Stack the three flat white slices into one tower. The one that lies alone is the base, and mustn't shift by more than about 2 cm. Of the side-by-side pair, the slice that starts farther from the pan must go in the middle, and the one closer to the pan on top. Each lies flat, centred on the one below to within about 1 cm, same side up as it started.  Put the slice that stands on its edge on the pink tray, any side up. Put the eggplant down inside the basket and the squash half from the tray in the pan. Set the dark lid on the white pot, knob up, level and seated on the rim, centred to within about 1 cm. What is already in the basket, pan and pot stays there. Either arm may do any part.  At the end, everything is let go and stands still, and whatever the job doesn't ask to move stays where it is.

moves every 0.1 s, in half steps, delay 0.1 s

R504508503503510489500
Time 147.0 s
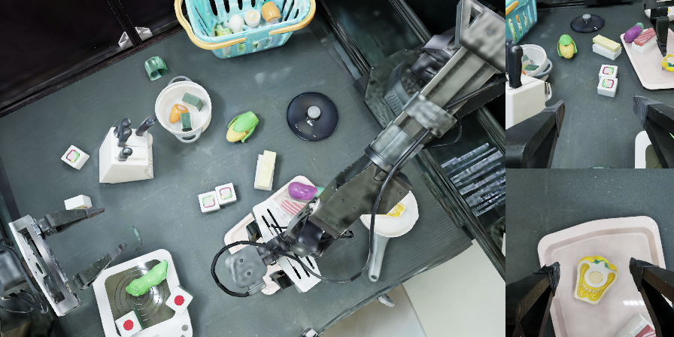C576 R500663244461588474451504587061 L440639259580528553554504416061

R505516506509518479500
R505516504511524474500
R501512502510526472500
R501512502510528472500
R498512501510528472500
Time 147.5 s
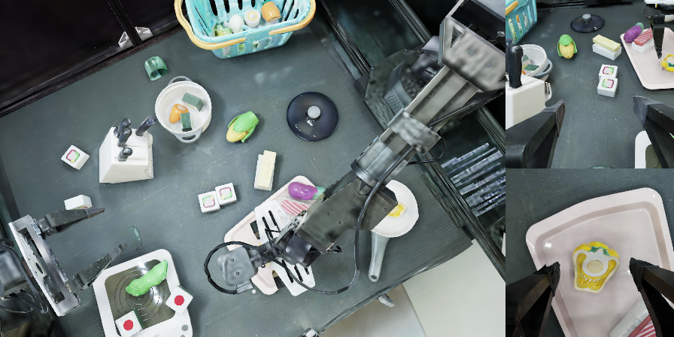C576 R503669246474596486464503593061 L440639259580528553554504416061

R498514501510528472500
R496512500508528473500
R493510499508524476500
R492508497506520481500
R492506497503516485500
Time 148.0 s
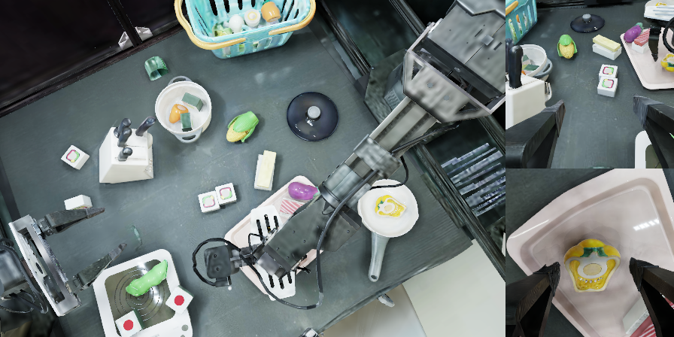C576 R504674247494600499482500598061 L440639259580528553554504416061

R493506495501510493500
R490504494499506498500
R490504494
R490498494
R490494494
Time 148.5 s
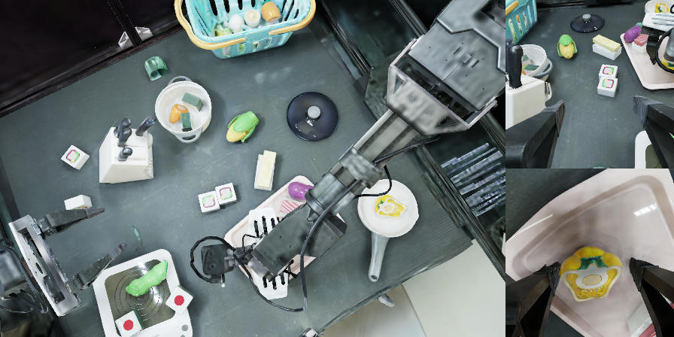C576 R504677247500600501487499599060 L440639259580528553554504416061

R490492494
R490492494
R491494496
R491494496
R490492494
R491492496
R491494496
R491492496
R491494496
R491492496
R491494496
R491492496
R491494496
R491492496
R491494496
R491492496
R491494496
R491492496
R491494496
R491492496
R491494496
R487490493
R485488492
R485488492
R488488495
R492490497
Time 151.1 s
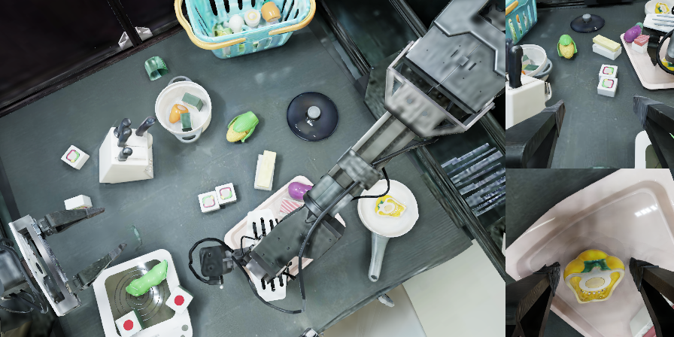C576 R503677247500600501487499599060 L440639259580528553554504416061

R496494500
R496494500
R496492500
R496494502
R496494500
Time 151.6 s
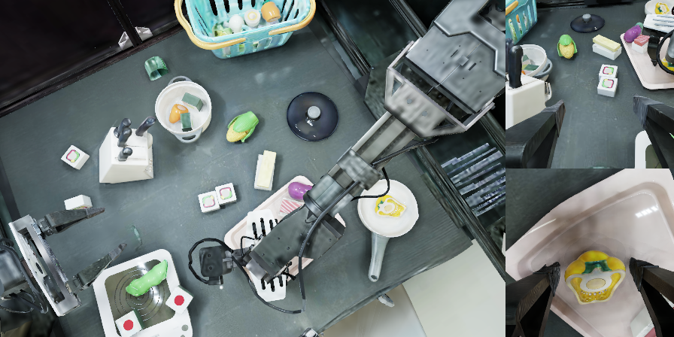C576 R503678247499600501488499599060 L440639259580528553554504416061

R496494502
R496494502
R496494502
R496494502
R496494502
R496492500
R497492499
R498494501
R498494501
R497494499498500501460
R498494501498500501460
R496492502500500500460
R496494502500500500460
R496494502500500500460
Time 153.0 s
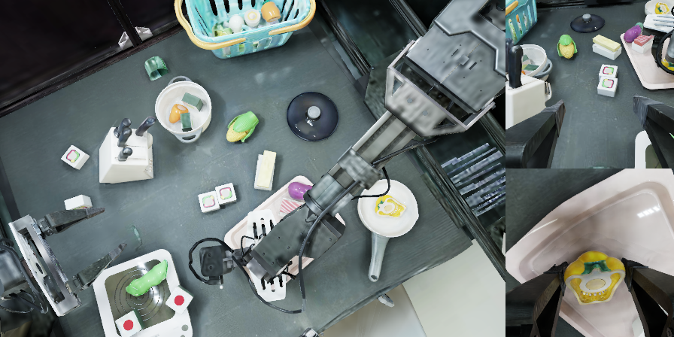C576 R503678246499600500488500599045 L440639259580528553554504416061

R496492502500500500460
R497460504
R499430503
R526406507
R554392508497500506490
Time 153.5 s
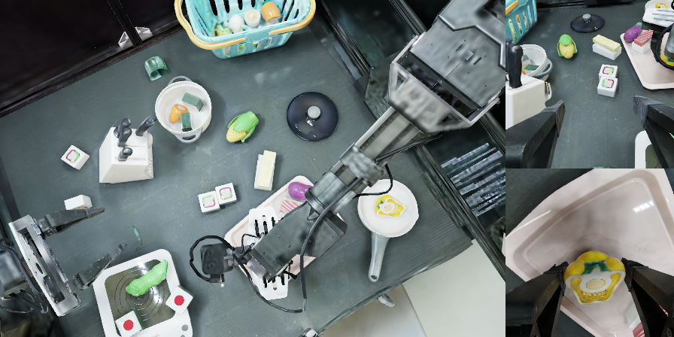C576 R505673248501600502488498599045 L440639259580528553554504416061

R577420514496500505490
R586452513
R584472514
R584482517
R584486517
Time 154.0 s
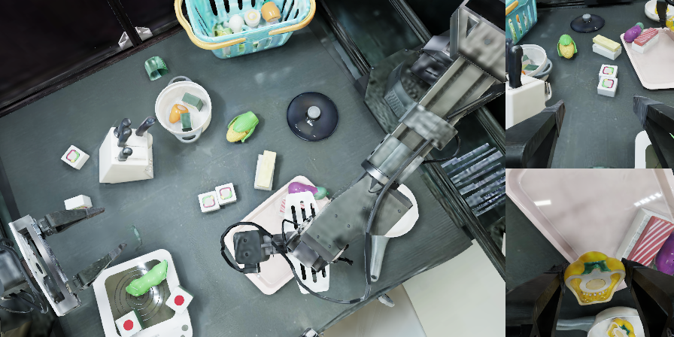C576 R520662252500600501489499599045 L440639259580528553554504416061

R585492516
R557494509
R555494510
R564496514
R581496516
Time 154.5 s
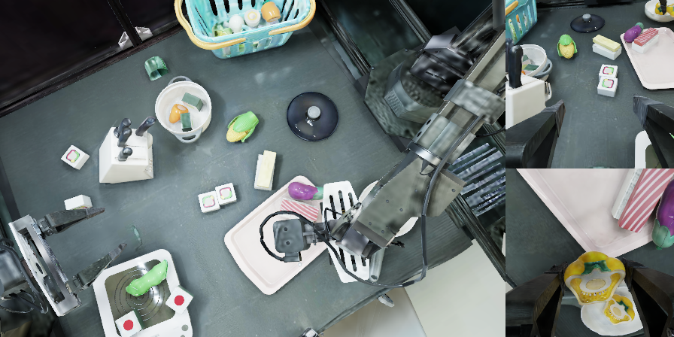C576 R535661256499600500490500599045 L440639259580528553554504416061

R557498509
R557500510
R565504516
R579506517
R557504510
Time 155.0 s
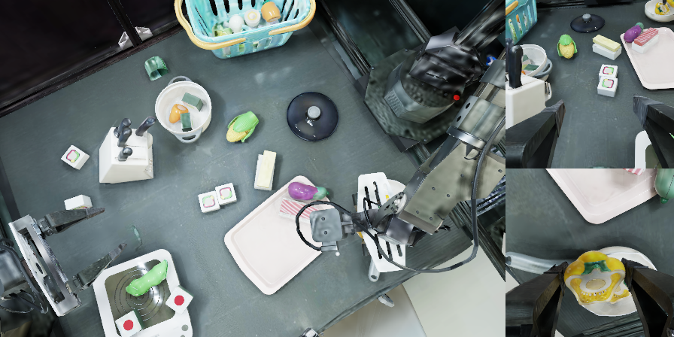C576 R549662259499600500490500600045 L440639259580528553554504416061

R543518509
R534530509
R533534507
R523534506
R513534507
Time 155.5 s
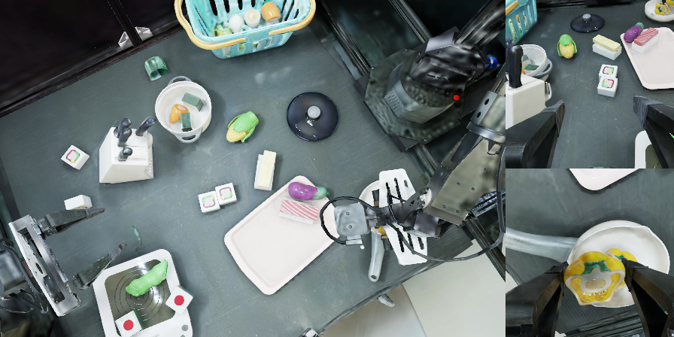C576 R558666261499600499489501599045 L440639259580528553554504416061

R505532506
R505528506
R505526506
R503510501
R503494496
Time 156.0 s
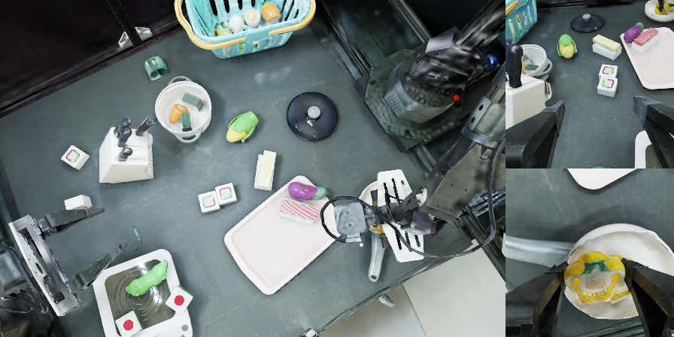C576 R559671262499600498489502599045 L440639259580528553554504416061

R503492496
R501492493
R500494491
R500494491
R500496491
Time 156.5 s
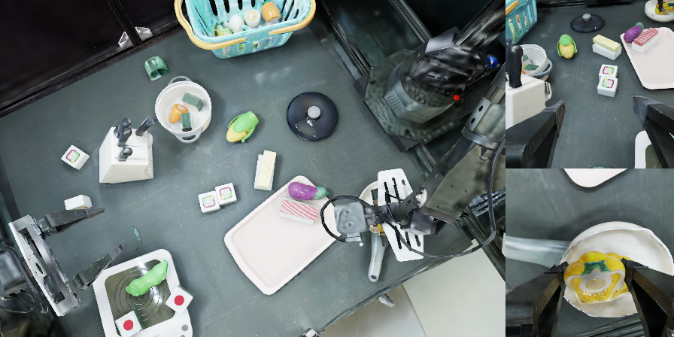C576 R559670262499600500489500599045 L440639259580528553554504416061

R500496491
R500496491
R500496491
R500496491
R501496493
R500498496
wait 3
R500502500500498500514
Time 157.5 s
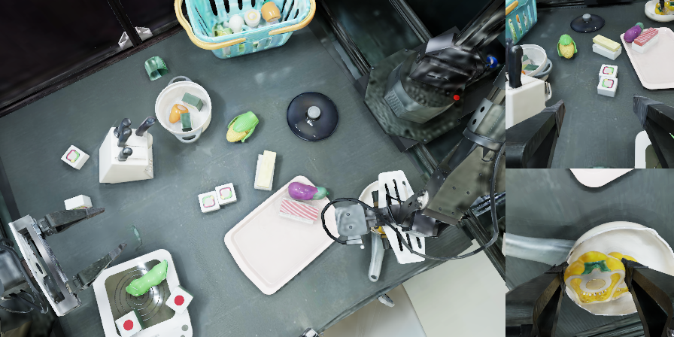C576 R559670261499600499489500599045 L440639259580528553554504416061

R500502500500500500513
R500502500500500500511
hold
hold
hold
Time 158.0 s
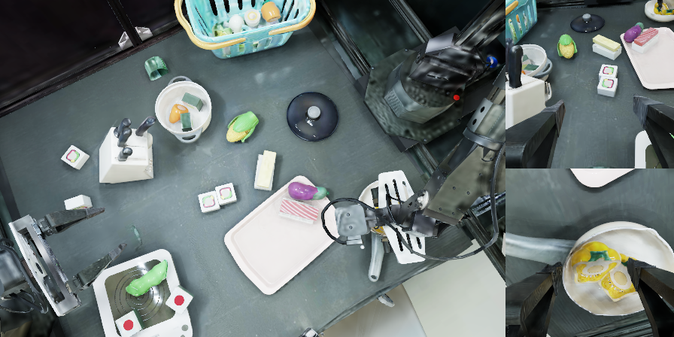C576 R559670261499600499489501599056 L440639259580528553554504416061

hold
R491476509
R482452516502500504500
R458452531498500513494
R438466542495500521494
R435482552496500522500
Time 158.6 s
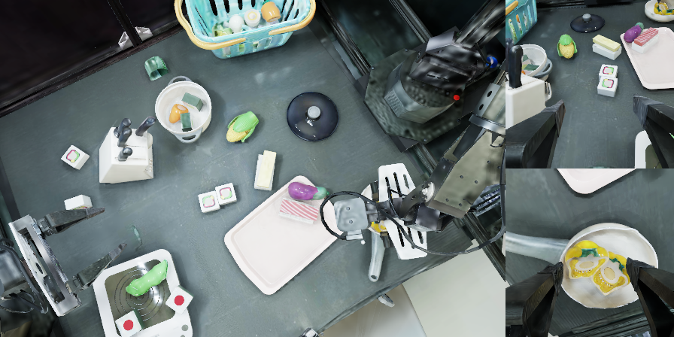C576 R555664264495600499489500599053 L440639259580528553554504416061

R435492557499500523492
R439500555499498523492
R445502549499498519495
R456504541499498514500
R468512530501500511500
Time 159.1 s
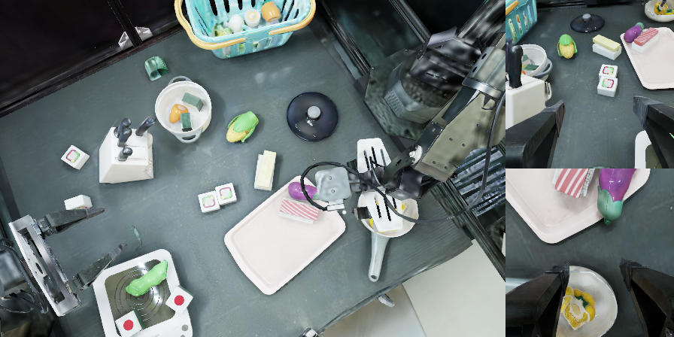C576 R542662273478598496488501599043 L440639259580528553554504416061

R475520522502500508500
R482522518501500506500
R485524519
R489522517501502502500
R491522516
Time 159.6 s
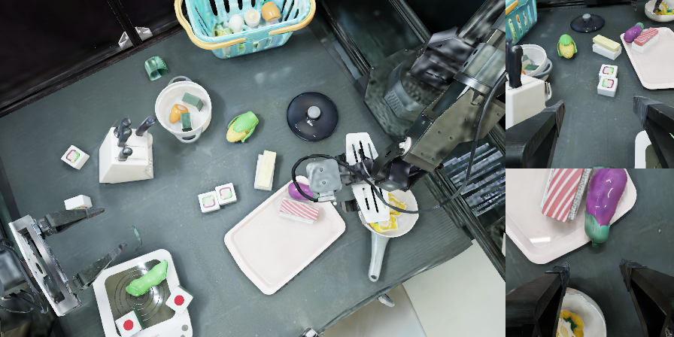C576 R537664276472596495487502599043 L440639259580528553554504416061

R492520515504502503500
R494512514
R496502509
R499500507
R499500507
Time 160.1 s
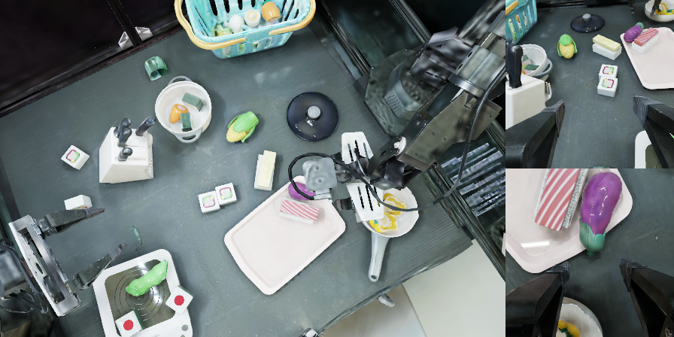C576 R535666277471596496488501599043 L440639259580528553554504416061

R498502505
R499502503
R497500504
hold
hold
R499502503
R499502503
R497500504
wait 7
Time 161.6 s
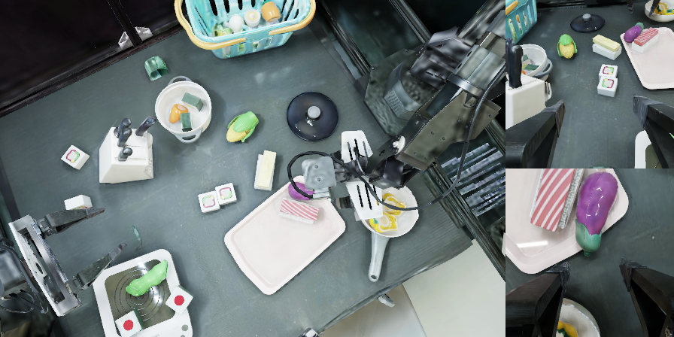C576 R535666278471596497488500599043 L440639259580528553554504416061

hold
R491514500500498500500
R482522500
R480528501499498498500
R487520500
R491518500
R490516498
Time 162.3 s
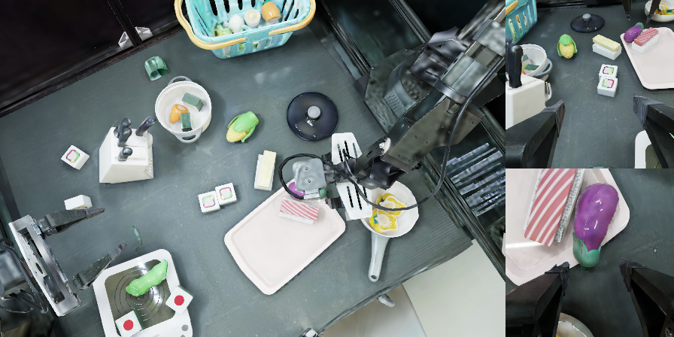C576 R532670278472596496487500599043 L440639259580528553554504416061

R490516498
R490514498500498500500
R490514498
R492514497
R494512497
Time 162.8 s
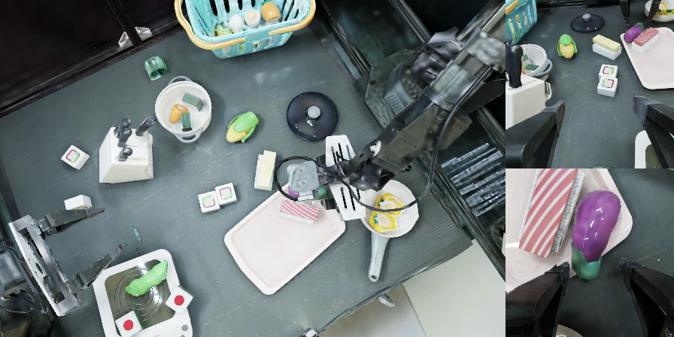C576 R530673278472596496487500599043 L440639259580528553554504416061

R496506497
R496502497
hold
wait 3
R495502498
R490504498
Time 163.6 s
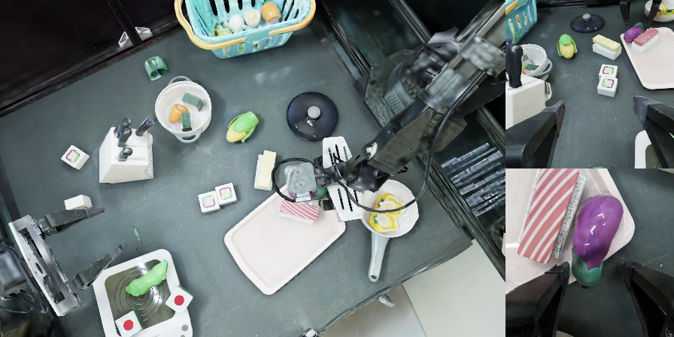C576 R529674278472596496486500599043 L440639259580528553554504416061

R488504499
R488504499
R493502499
hold
R500500500500500500460
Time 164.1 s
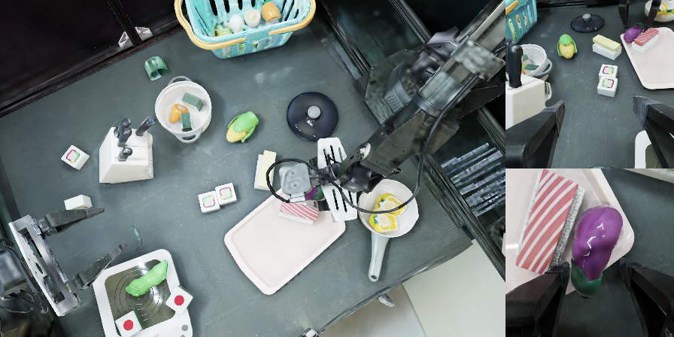C576 R527675278472596496486500599043 L440639259580528553554504416061

R500500500500500500460
R500500500500500500471
R500500500500500500475
R500500500500500500475
R500500500500500500475
R499466503
R497434504500498500490
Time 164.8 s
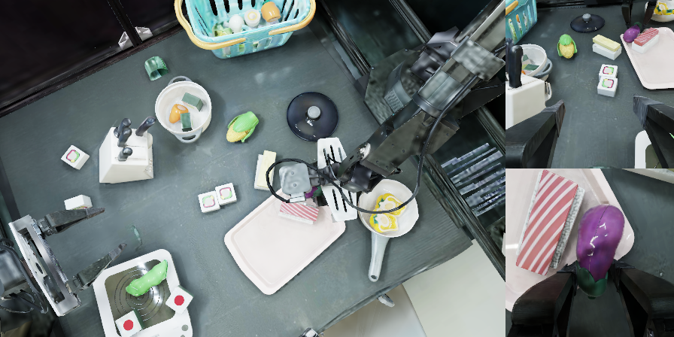C576 R527675278472596496486500599025 L440639259580528553554504416061

R490404528499496498490
R482394552500494496490
R477412568499496494490
R478436570499498494490
R480450569499496494490
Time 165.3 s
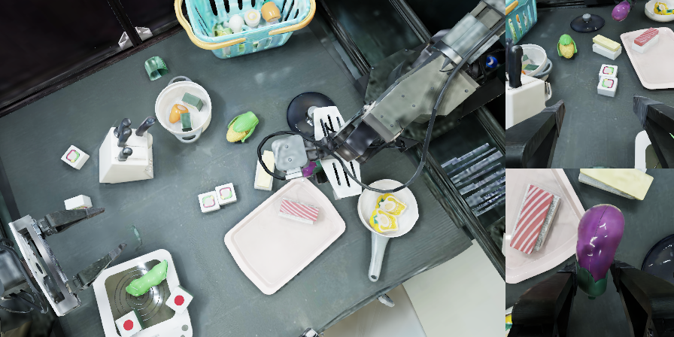C576 R524657287475597497480498598025 L440639259580528553554504416061

R486466546
R484470547499498498490
R482472552499496498490
R476466569498498496490
R483476550
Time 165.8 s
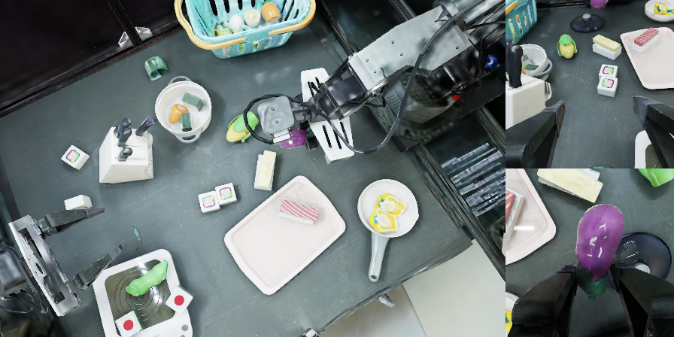C576 R520651301479598497476498597025 L440639259580528553554504416061

R483476550499498498490
R481474553501494497490
R476468569500496496490
R483476550
R483478550498498496490
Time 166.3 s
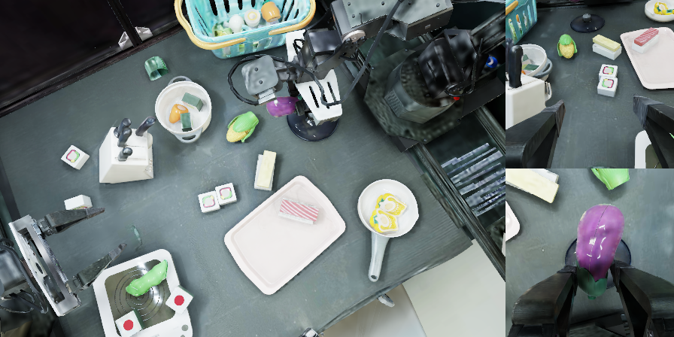C576 R516646314482598497473498596025 L440639259580528553554504416061

R481476555500494496490
R476474571500496496490
R483482550
R483480550498498496490
R481478553500494496490
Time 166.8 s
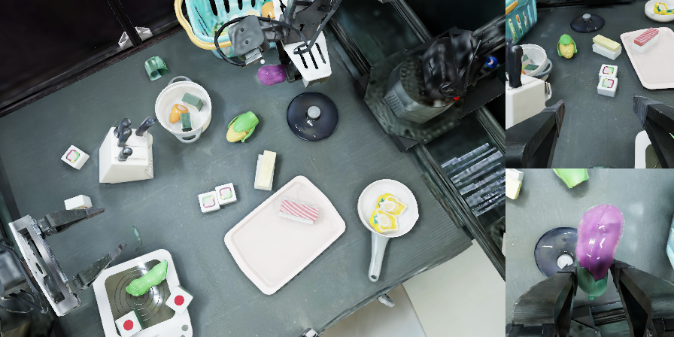C576 R512641327484599497469498595025 L440639259580528553554504416061

R477474568499496494490
R483480550
R480478549498498496490
R479476554500494496490
R476472569500494496490
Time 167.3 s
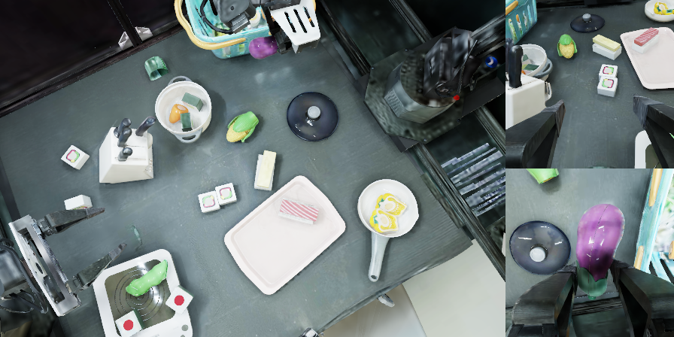C576 R508637340488599498465498594025 L440639259580528553554504416061

R483480550
R483482550499498498490
R478480557500494496490
R475476572500494496490
R482482552
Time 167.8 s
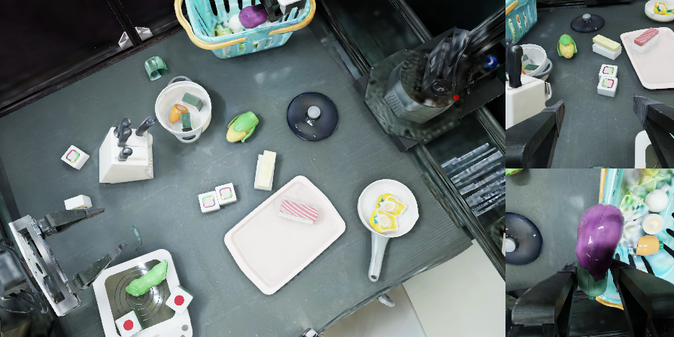C576 R503633353492600498461498592025 L440639259580528553554504416061

R482490552501498497490
R477498560501494497490
R476500574500494496490
R485498553
R487522536501496497490
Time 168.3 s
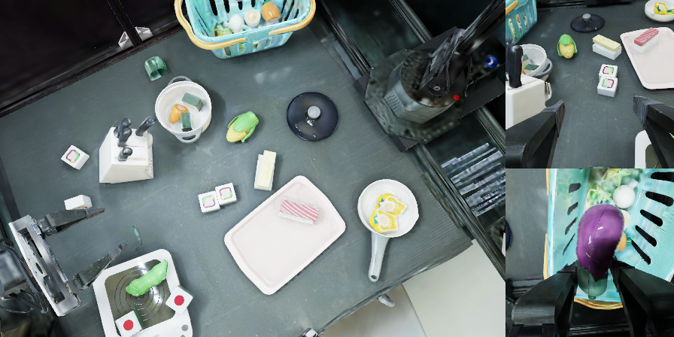C576 R499632368495600499458499591025 L440639259580528553554504416061

R487548527501494497490
R487562532501492497490
R495572521501494497490
R501582506500496496490
R504582495
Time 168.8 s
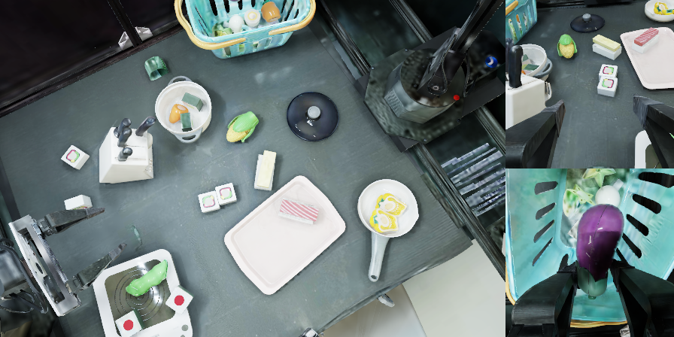C576 R496643375497600500455498589025 L440639259580528553554504416061

R505560493498496496490
R505550493
R504546491
R504544491
R506538490
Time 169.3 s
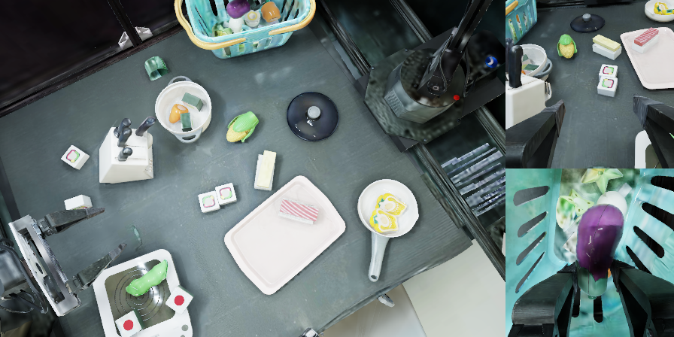C576 R496656375499600501454499589025 L440639259580528553554504416061

R506530490
R506522490
R506520490
R506520490
R504518491
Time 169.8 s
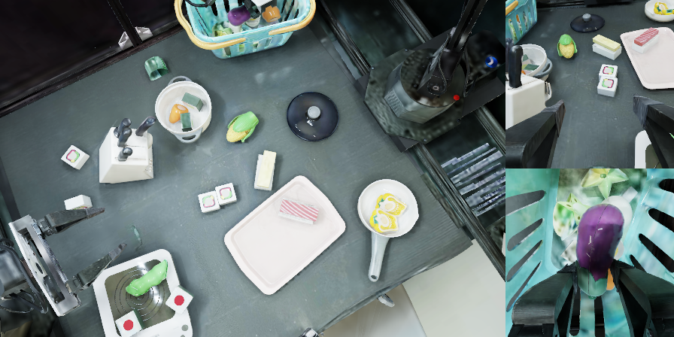C576 R496662375498600501454499589025 L440639259580528553554504416061

R506518490
R504514491
R506508490
R506504490
R506502490
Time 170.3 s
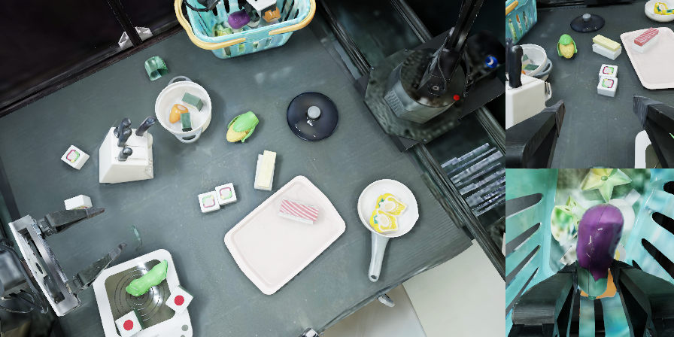C576 R496664375498600500454499589025 L440639259580528553554504416061

R506500490
R506500490
R506500490
R506500490
R506500490
R503500492
R501498493
R500498496
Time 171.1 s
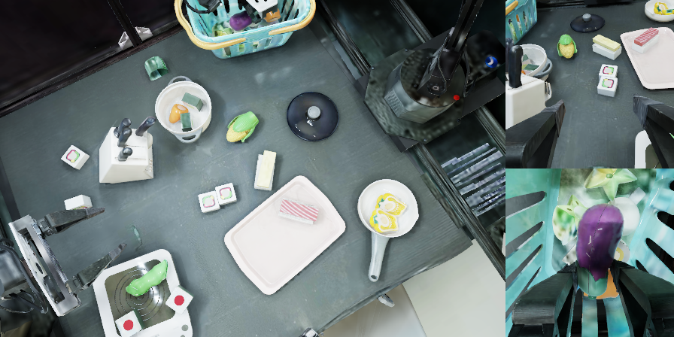C576 R497665375499600500453500588025 L440639259580528553554504416061

R498496496
R498496496
R498496496
R498496496
R498496496
R498496496
R498496496
R498496496
R499496498
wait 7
R500500500500500500514
R500500500500500500514
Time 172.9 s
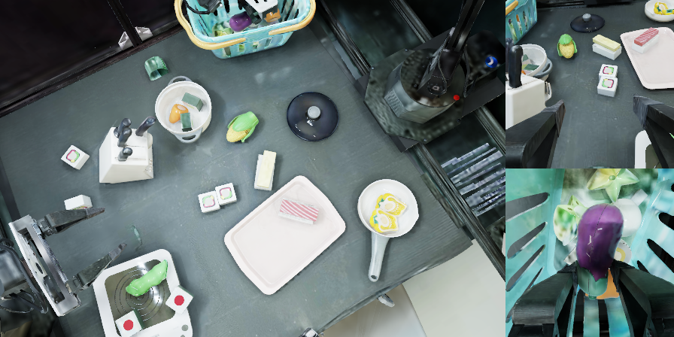C576 R497665374499600500453500588026 L440639259580528553554504416061

R500500500500500500512
hold
hold
hold
hold
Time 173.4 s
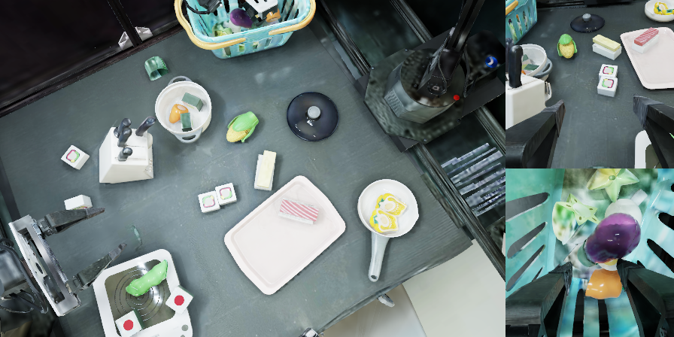C576 R497665374499600500453500588038 L440639259580528553554504416061

R500464500
R500430500500496500500
R496390502501488502500
R491366505502482504500
R509376475502480504500
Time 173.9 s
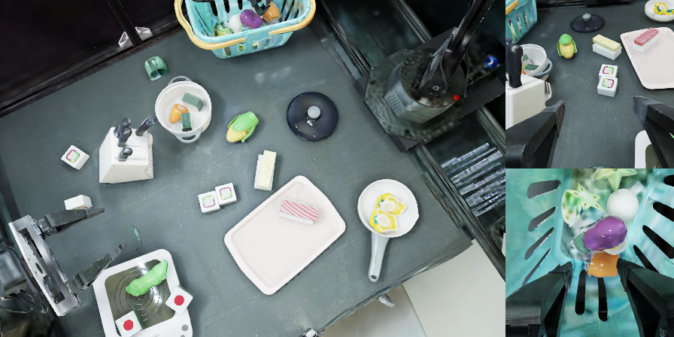C576 R498652374500600499449501586038 L440639259580528553554504416061

R529396444501478502500
R536442427501480502505
R541482424500482500505
R543508428499484498500
R531512447499488498500
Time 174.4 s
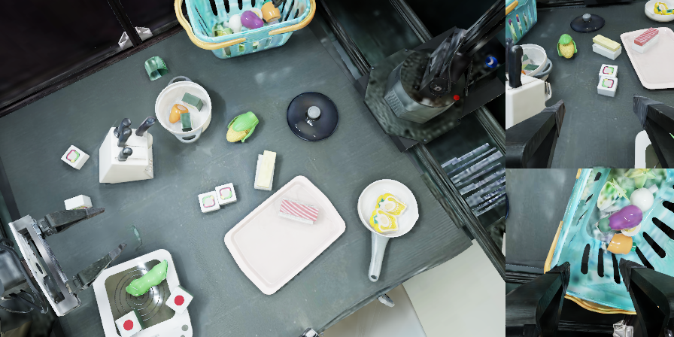C576 R505636362499600500437499578042 L440639259580528553554504416061

R530518446499490498500
R535522441499488498500
R539526432499486498500
R528522447499490498500
R529524448499492498500
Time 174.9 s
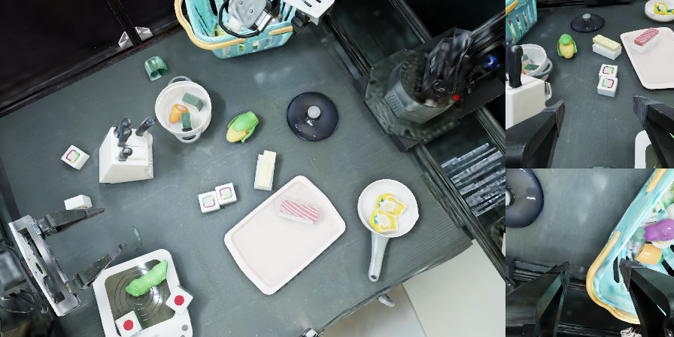C576 R513639349499600500429499570042 L440639259580528553554504416061

R533526442499492498500
R539528432499488498500
R528524447499490498500
R529530448499490498505
R532536445501490497505
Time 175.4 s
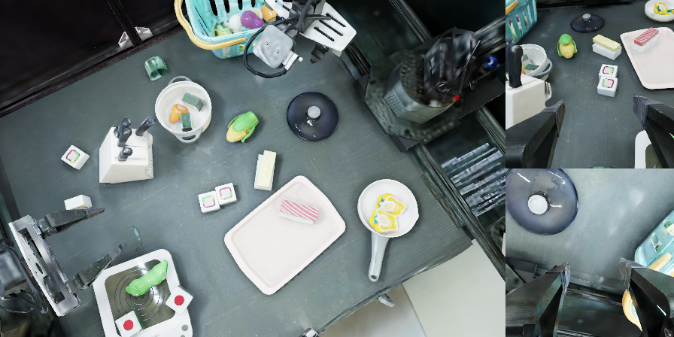C576 R520643337498600500423499564043 L440639259580528553554504416061

R538540435501486497500
R530534450500490496500
R524546460500490496500
R523560463501490497500
R525570457501488497500
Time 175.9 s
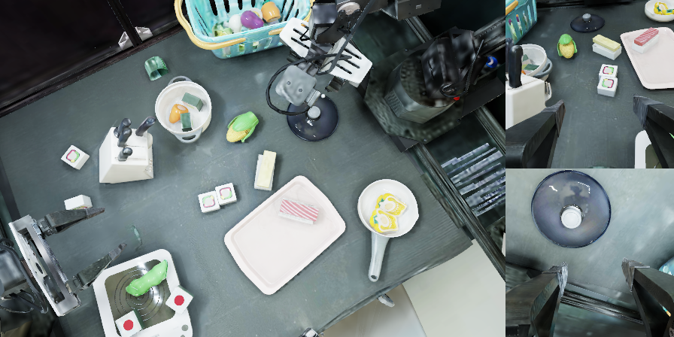C576 R527650326498600499418498557047 L440639259580528553554504416061

R519556467500490496500
R514556484500494496500
R511558494
R508556498
R508548498502500495500
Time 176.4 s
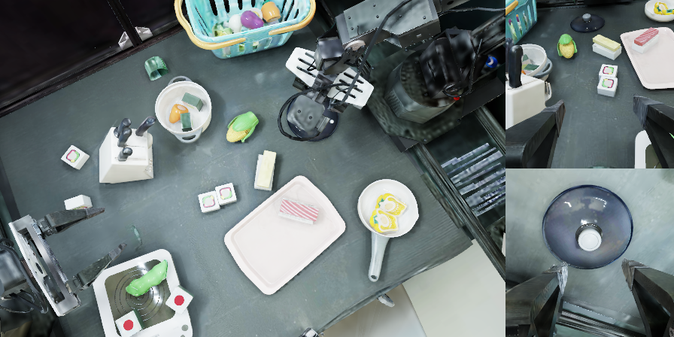C576 R530661321496600499415498552047 L440639259580528553554504416061

R509542500502500495500
R507536501502500495500
R507532501501502493500
R507526501501502493500
R503510501502502495500
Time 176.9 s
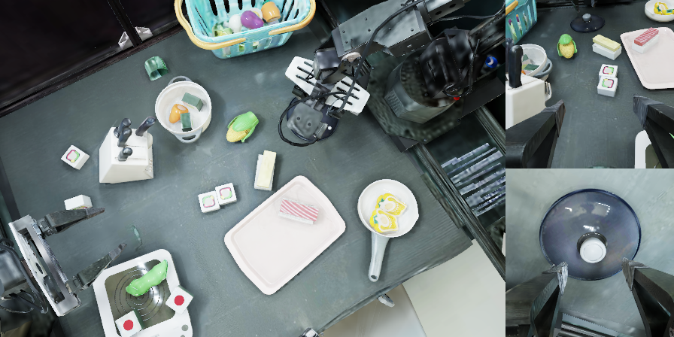C576 R530667321497600499414498552047 L440639259580528553554504416061

R497496499
hold
R495498498
R495500498
R495502498
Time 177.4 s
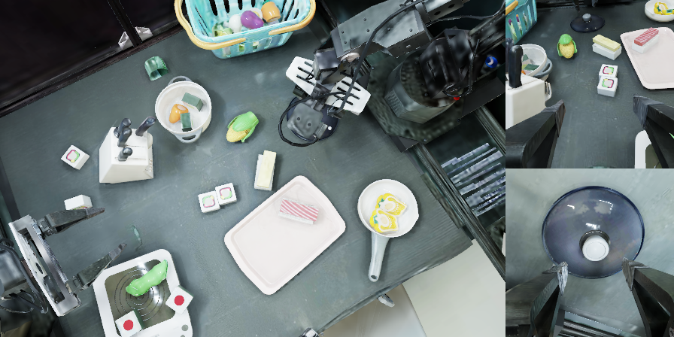C576 R531666321498600499415499552047 L440639259580528553554504416061

R495502498
R495502498
R495502498
R495502498
R495502498
R495504498
R497504499
R497504499
R496504500
R496516500
R496526500
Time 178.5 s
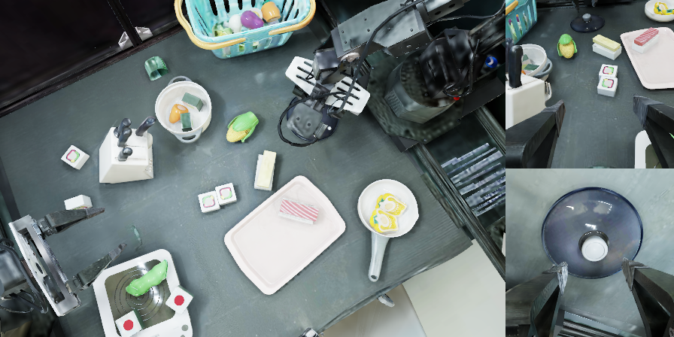C576 R531666321498600499415499552047 L440639259580528553554504416061

R498530501
R504530503
R506530503
R508530503
R508528503
